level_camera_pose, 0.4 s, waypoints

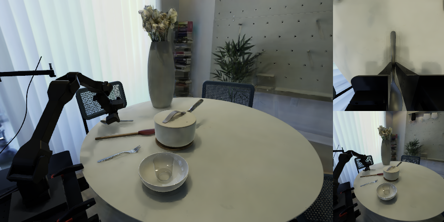R -291 457 956, 34 90 29, 24 22 -95, 7. Camera 488, -1 39 92, 100 1 0
R427614489534590529524522405007

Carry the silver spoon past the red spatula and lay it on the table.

R427617490533591525524517404000
